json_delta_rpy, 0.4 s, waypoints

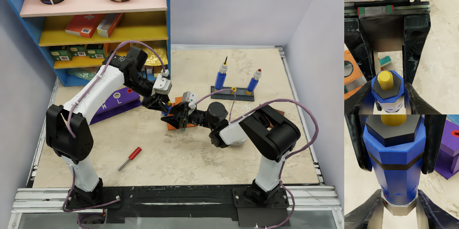R 282 45 142, 25 97 5, 97 -25 1, 28. L 279 35 210, -25 -83 -50, -95 30 -2, 26. Camera -165 22 949, 49 0 -87, -1 -100 0

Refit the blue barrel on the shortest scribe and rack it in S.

{"right": {"position": {"x": -0.9, "y": 5.4, "z": 0.5}, "rotation": {"roll": -0.1, "pitch": -0.8, "yaw": 2.3}, "grip": 0.00}, "left": {"position": {"x": 0.7, "y": 3.7, "z": -1.2}, "rotation": {"roll": 1.2, "pitch": 0.4, "yaw": -0.1}, "grip": 0.00}}
